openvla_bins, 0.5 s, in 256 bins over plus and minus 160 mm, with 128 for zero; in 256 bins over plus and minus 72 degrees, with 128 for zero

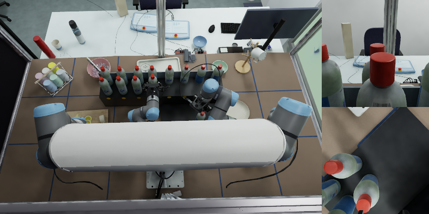R 265 4 1325, 0 39 92, -73 -63 27, 58. L -54 -179 1367, -2 -74 68, 100 -2 0, 57. Camera 1496, -1 -39 -92

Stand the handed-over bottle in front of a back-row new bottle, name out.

133 132 130 128 128 128 169 128 128 128 128 128 128 52
